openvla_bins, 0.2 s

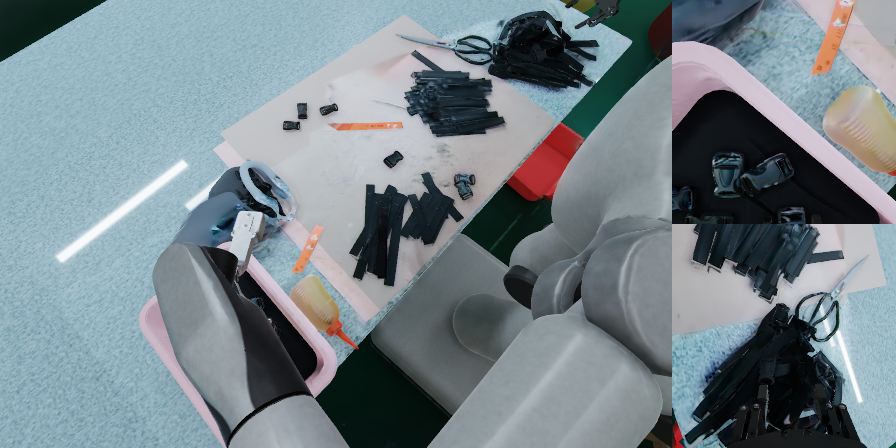R 549 -477 881, -58 26 77, -42 -91 -1, 45. L -141 193 683, 5 46 89, 100 5 -8, 39. Camera 795, 0 -39 -92

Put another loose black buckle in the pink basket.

128 128 128 128 128 128 169 127 127 127 128 128 128 145
